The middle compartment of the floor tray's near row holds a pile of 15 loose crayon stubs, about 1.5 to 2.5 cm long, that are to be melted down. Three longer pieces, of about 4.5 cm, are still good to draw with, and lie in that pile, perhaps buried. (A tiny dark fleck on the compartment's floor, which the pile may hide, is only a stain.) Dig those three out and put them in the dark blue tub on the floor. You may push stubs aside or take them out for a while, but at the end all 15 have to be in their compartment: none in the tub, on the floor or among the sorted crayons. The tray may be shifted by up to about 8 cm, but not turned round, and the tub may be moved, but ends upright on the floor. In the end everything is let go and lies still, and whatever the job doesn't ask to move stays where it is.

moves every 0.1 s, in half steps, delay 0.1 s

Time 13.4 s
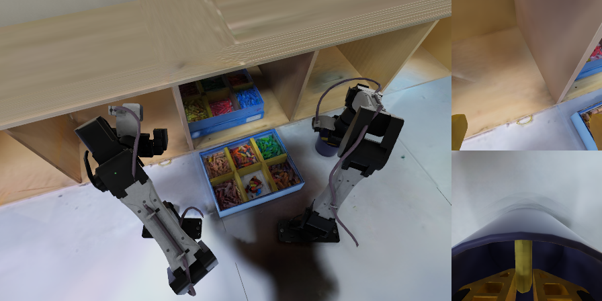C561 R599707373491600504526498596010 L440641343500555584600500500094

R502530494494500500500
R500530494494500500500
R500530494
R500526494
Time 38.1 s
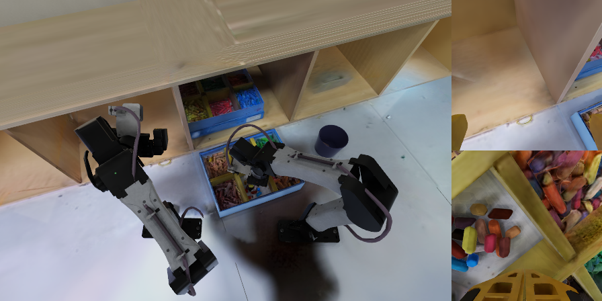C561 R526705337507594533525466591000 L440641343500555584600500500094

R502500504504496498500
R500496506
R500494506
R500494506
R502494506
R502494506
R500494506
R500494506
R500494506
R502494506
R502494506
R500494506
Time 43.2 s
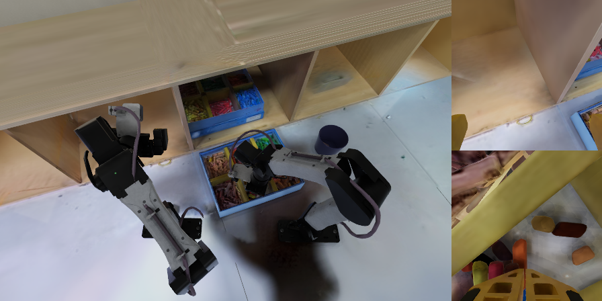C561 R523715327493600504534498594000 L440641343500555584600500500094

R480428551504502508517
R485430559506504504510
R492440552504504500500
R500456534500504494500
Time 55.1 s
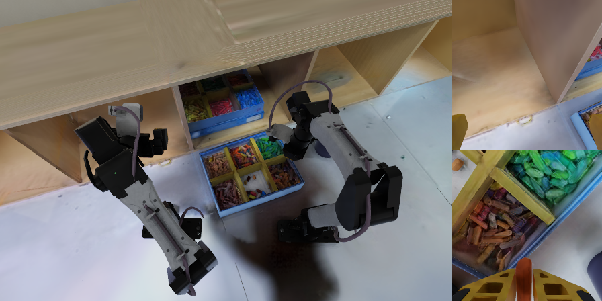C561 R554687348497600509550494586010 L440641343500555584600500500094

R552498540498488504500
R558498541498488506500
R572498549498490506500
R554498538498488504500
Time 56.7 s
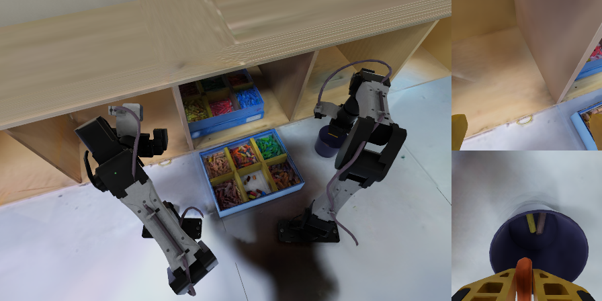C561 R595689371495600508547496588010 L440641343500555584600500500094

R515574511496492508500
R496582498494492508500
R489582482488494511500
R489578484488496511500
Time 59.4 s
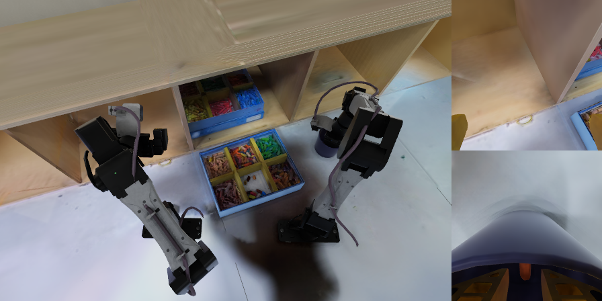C561 R598710373494600506545497589023 L440641343500555584600500500094

R498522490494498502500
R498512494
R500508496
R500506496
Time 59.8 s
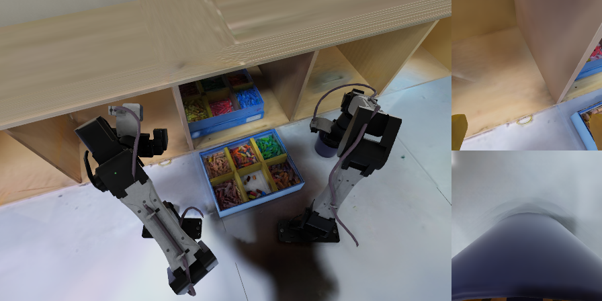C561 R597712372493600504545500589023 L440641343500555584600500500094

R500506496
R500506496
R500506496
R500506496
R500506496
R500504498
R500504498
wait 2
R504472510506500498500
R511442522512500495500
R519412523514502495500
R527384525518504493500
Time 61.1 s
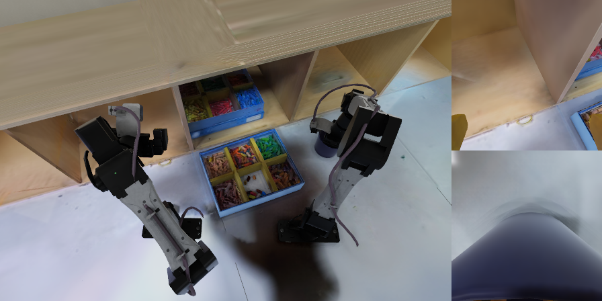C561 R597711371492600502544501590023 L440641343500555584600500500094

R525368523518502491500
R525362515518504491500
R538370506522502507500
R552380496527502523500
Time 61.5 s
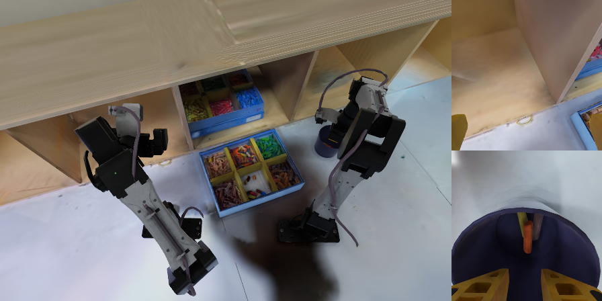C561 R599697372492600503544501590023 L440641343500555584600500500094

R553386482526500533500
R539394474522494535500
R518430493519490525537
R509466512517492513537
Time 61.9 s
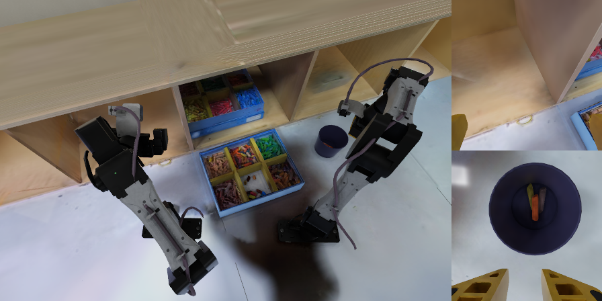C561 R607681365477597508547504588033 L440641343500555584600500500094

R499482516512494507517
R498482510508498504500
R500480510508500502500
R502478510508500502500
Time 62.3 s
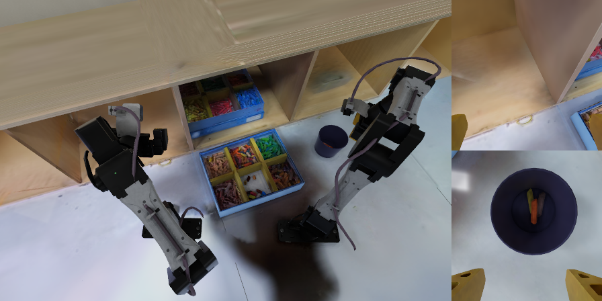C561 R607680366473596510544503590060 L440641343500555584600500500094

R502478510508500502500
R502480510508502502500
R502482508508502502500
R502482508506502502500
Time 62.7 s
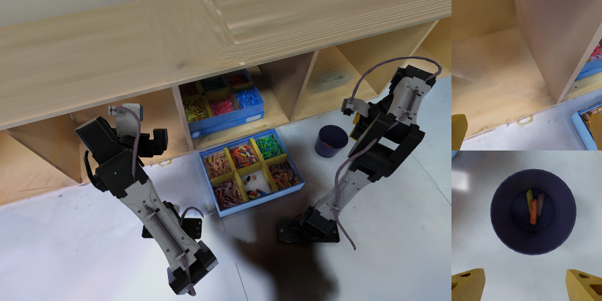C561 R607680366473596510543503590060 L440641343500555584600500500094

R502482508506502502500
R502482508506502502500
R502482508506502502500
R502482508506502502500
R502486506506502502500
R502492502
R502494500
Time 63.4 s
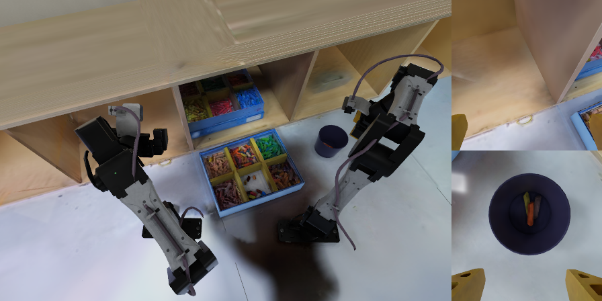C561 R607678367473595512543501590060 L440641343500555584600500500094

R502496500
R502496500
R502496500
R502496500
R502496500
R502496500
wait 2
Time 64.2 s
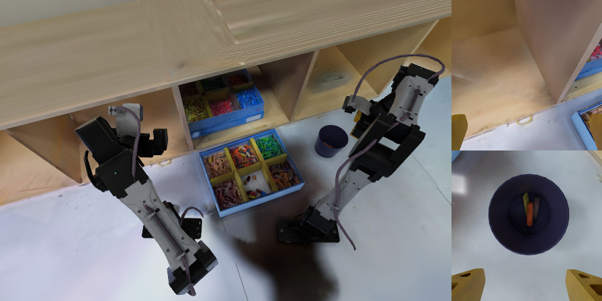C561 R607678367472595513544501590060 L440641343500555584600500500094

hold
hold
hold
hold
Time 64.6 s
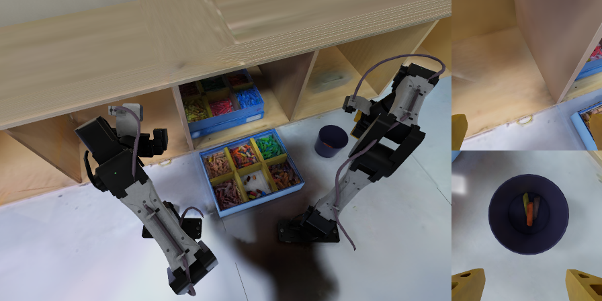C561 R608678367472595513544501590060 L440641343500555584600500500094

hold
hold
hold
hold
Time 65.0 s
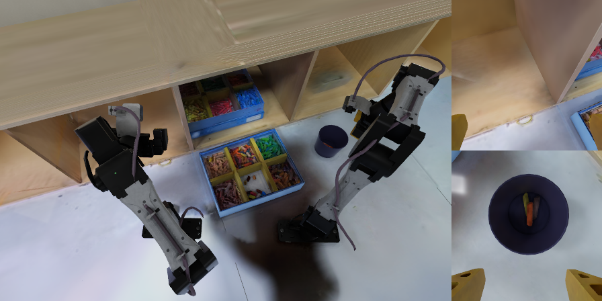C561 R608678367472595513544501590060 L440641343500555584600500500094

hold
hold
hold
hold
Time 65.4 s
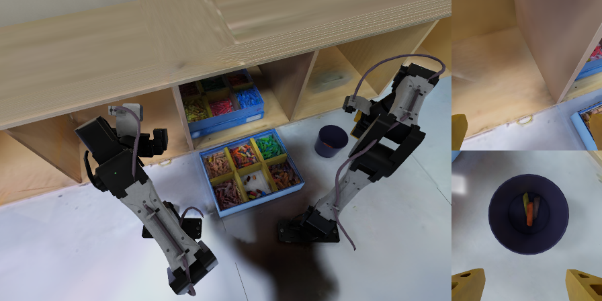C561 R608678367472595513544501590060 L440641343500555584600500500094

done
